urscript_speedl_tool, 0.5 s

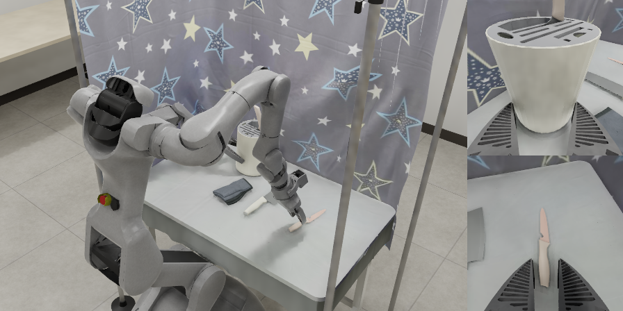R 242 1291 1475, 34 90 26, 61 0 -79, 46. L 28 1265 1869, 78 62 7, 9 0 -100, 112. Camera 1345, 0 56 83, 100 0 0

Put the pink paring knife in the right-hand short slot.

speedl(in_tool([-0.016, -0.003, 0.034, 0.00, 0.01, -0.01]), a=5) # right
rq_move(154) # right
speedl(in_tool([0.000, 0.000, 0.000, 0.00, 0.00, 0.00]), a=5) # left
rq_move(19) # left
